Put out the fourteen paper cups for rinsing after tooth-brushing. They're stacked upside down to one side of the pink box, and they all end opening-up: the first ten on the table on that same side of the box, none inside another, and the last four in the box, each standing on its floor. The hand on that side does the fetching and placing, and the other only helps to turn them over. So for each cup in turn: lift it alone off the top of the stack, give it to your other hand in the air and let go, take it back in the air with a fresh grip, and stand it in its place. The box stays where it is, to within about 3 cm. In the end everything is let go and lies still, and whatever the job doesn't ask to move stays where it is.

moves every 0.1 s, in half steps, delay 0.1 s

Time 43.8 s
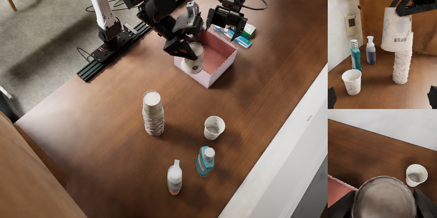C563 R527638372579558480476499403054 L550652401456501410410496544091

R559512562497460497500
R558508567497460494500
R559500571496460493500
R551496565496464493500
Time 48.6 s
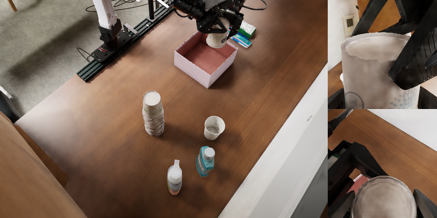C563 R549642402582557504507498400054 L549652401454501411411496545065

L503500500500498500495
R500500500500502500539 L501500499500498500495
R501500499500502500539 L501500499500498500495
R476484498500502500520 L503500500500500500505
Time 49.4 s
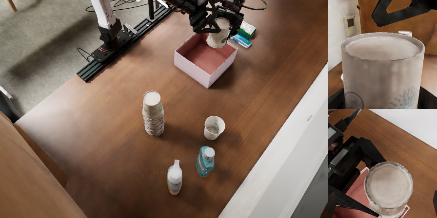C563 R541635403583555503505497400092 L549652401455501411411496545065

R456508506498516483500 L499500499520500542500
R470534506499524479500 L500500500542500582500
R479564509503532480500 L500500500559500618500
R483578508508536482500 L500500500569500633500
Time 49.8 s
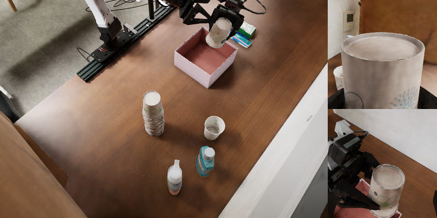C563 R535630405592540494499489401092 L550653401455501411414473543065

R483580505509538483500 L500500500573500643500
R482580501509542480500 L500500500575500646500
R480578497509544480500 L500502500575500649500
R479580492508544482500 L500500500575500649500
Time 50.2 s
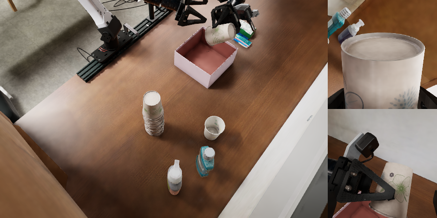C563 R533636410596520482484489402092 L550654401455502411454414522065

R481580488506546480500 L500502500575500649500
R481578488506548480500 L500502500575500649500
R499578476507542487500 L500502500555500608500
R517580462507538496500 L500500500535500566500
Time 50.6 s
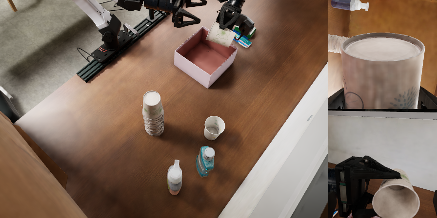C563 R532640413594497465465494406092 L549656401455502411528405483065

R517576462507528507500 L501502501518500533500
R515568469507518513500 L500500500508500517500
R515550475505512509500 L500500500505500509500
R519542476505508509500 L500502500503500506500
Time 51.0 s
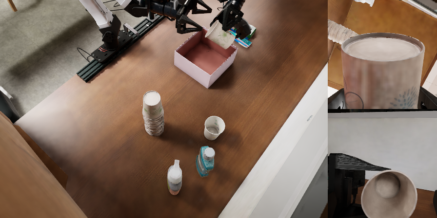C563 R535645410590498457457495410092 L549656401455502411540411478065

R519532479506506506500
R518518478506506503500
R519514479504506502500
R517516481504506502500
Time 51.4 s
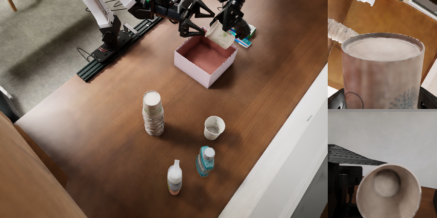C563 R538647408590500456456495410092 L549656401455502411542412477065

R519518482504504502500
R516518482504504502500
R512516486504504502500
R506516489
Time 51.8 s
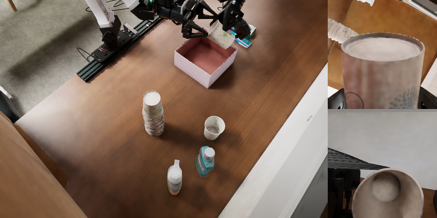C563 R540648407590500455455495411092 L549656401455502411542412477065

R504516490
R504516490
R504516490
R504518490504504502500
R502514493
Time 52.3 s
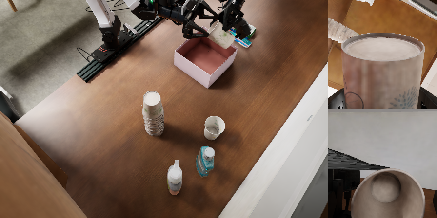C563 R541648407589500455455495411092 L549656401455502411542412477065

R499510493
R499506496
R499506496
R499504499
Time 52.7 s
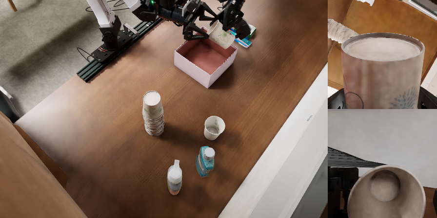C563 R541649406589501455455496411092 L549656401455502411542412477065

hold
hold
R499502499500500503495
R499502499500500503495
R499502501499500501490
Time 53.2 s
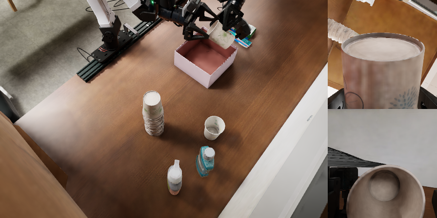C563 R541650406589501454454496411087 L549656401455502411541412477065

R499498501500500500490
R499498501500500500490
R499498501500500500490
R499498501500500500490
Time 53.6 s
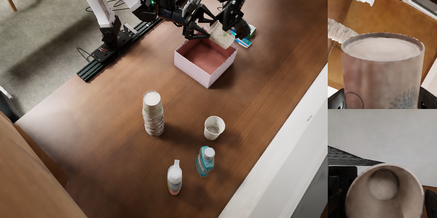C563 R541650406589501454454496411072 L549656401455502411541412477065

R500498503500498500490
R500498503500498500490
R500498503500498500495
R500498503500498500495
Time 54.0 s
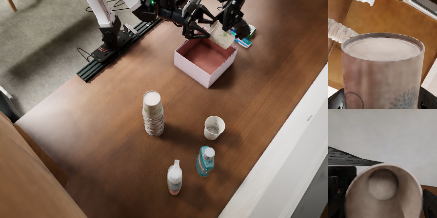C563 R541650406589502454454496411071 L549656401455502411541412477065

R500498503500498500495
R499498501499500499505
R501498501
R501498501 L501500499500500500528
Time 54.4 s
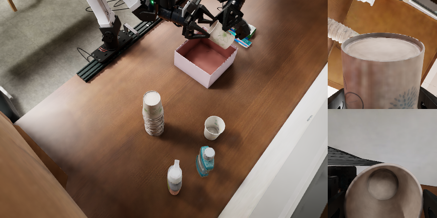C563 R541650406589502454454496411071 L549656401455502411542412477065

L501500499500500500528
R487498474 L500498500500500500515
R472500447 L500496500
R470502445 L500496500
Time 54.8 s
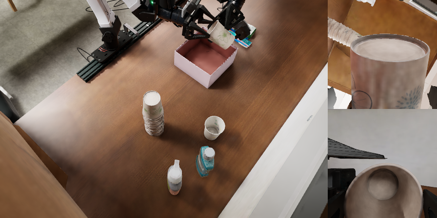C563 R540649403588500453453497412071 L549656401455502411542412477091

R470514448501496504500 L500496500
R472526447503492509500 L500496500
R474528455503492509500 L500496500
R485536464511496520500 L500496500
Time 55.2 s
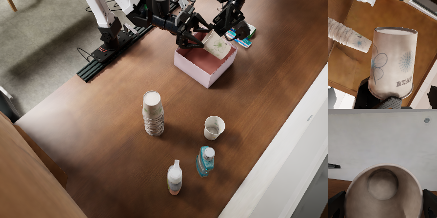C563 R534647391587499450450497413071 L549656401455502411542412477091

R492548466520498533500 L500496500
R494536450525504535500 L500496500480500458500
R499506441522508526500 L500496500457500417500
R502506441522510526500 L500496500441500382500
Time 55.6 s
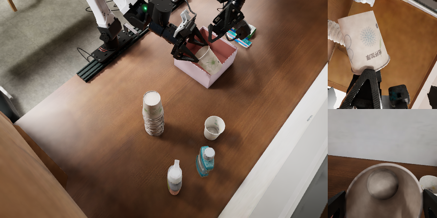C563 R531657384583525450449497414071 L549656401455502411534408480091

R503522439526512530500 L500496500431500367500
R502534438527512535500 L500494500427500359500
R502534435526512533500 L500496500426500355500
R502532432525512532500 L500496500425500354500
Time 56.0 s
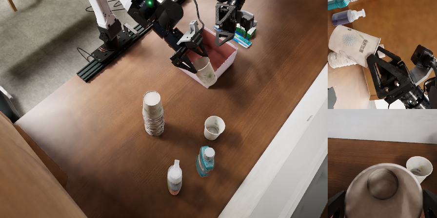C563 R530661373570552451443498418071 L550655401455502411465408516091

R500534434525512532500 L500496500425500351500
R500536434525512535500 L500496500425500351500
R500536434525512535500 L500494500423500349500
R502538432523512536500 L500494500445500392500
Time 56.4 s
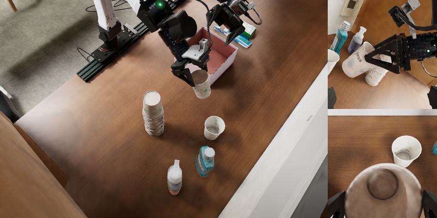C563 R530665365556571456439499421071 L550654401455502411420455539091

R499540432523514536500 L500494500465500434500
R497548439520514536500 L500494500482500467500
R494554442519514537500 L500496500491500484500
R496572452512510524500 L500496500496500493500
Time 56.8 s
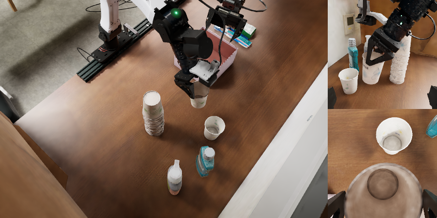C563 R530672355534588467434498425071 L549653401455501411411494545091

R498582460504508513500 L500494500
R494584473501504507500 L500494500
R486572488504502510500 L500494500
R482578498507502513500 L500496500
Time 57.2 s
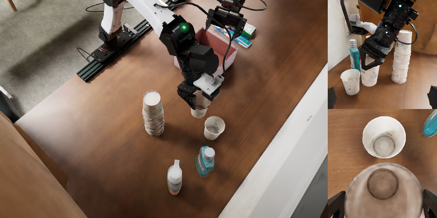C563 R531678350533588466432496426071 L549653401455501411411496545091

R483576500505502511500 L500496500
R484578501507502510500 L500496500
R483576502507502510500 L500496500
R483570502507502510500 L500496500
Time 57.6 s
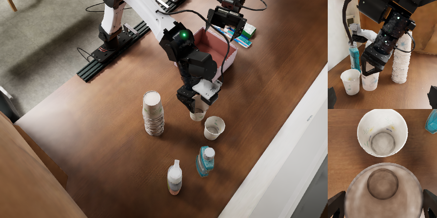C563 R531684350532588466432496427071 L549653401455501411411496545091

R484564504507502510500 L500496500
R486560502507502510500 L500496500
R486560502507502510500 L500496500
R484562504505500511500 L500496500
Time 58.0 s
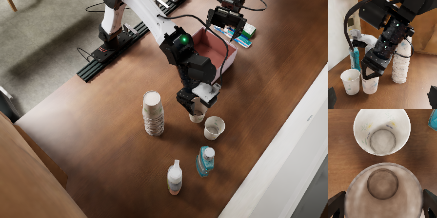C563 R531687350532588466432496427071 L549653401455501411411496545091

R484558504504500510500 L500494500
R483552505505502509500 L500494500
R483546505507502510500 L500494500
R484542504507502510500 L500494500
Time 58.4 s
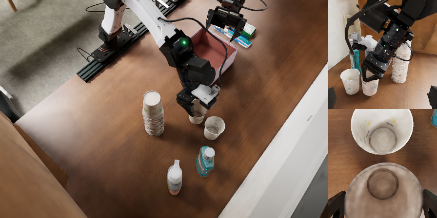C563 R531690350532588466432496427071 L549653401455502411411495545091

R484540501505502509500 L500494500
R484540501505502509500 L500494500
R486534502505500509500 L500494500
R490522501503500506500 L500494500
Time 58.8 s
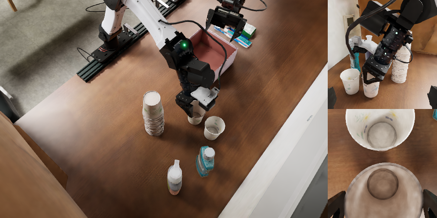C563 R530693350530590468432496427071 L549653401455502411411495545091

R496508501 L500494500
R496502501 L500496500
hold
hold
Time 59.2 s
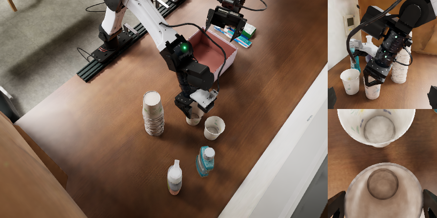C563 R529695350528590468432495427071 L549653401455502411411495545091

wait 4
R500498500500500500516
R501498501500500500516
R504466499494500494509
R507434496489500488500
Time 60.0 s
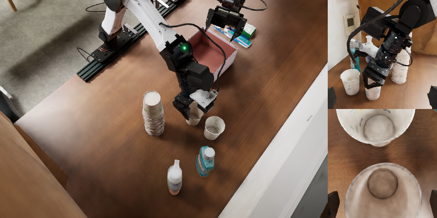C563 R529695350528590468432495427086 L549653401455501411411495545091

R507404496485500484500
R509376495479500478500
R496358504481502480500
R483356514483502483500
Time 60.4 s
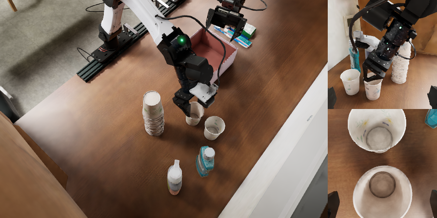C563 R529685350533587464432495427086 L549653401455501411411495545091

R460360530485504484500
R445358538479506481500
R428362546479508481500
R421370547481510480500
